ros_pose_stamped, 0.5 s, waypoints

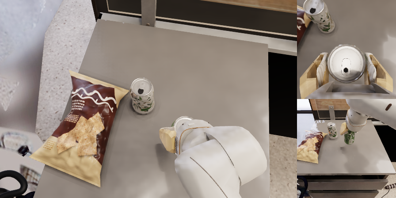R 571 -62 129, 55 14 -82, 24 -97 -1, 74. Camera 319 -8 752, 46 5 -89, 13 -99 1
pose: {position: {x: 0.5710, y: -0.0615, z: 0.1288}, orientation: {x: -0.948, y: -0.113, z: -0.295, w: 0.039}}
gripper: {position: 0.0735}

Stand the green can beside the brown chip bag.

pose: {position: {x: 0.5477, y: 0.0384, z: 0.1293}, orientation: {x: -0.947, y: -0.118, z: -0.295, w: 0.039}}
gripper: {position: 0.0326}
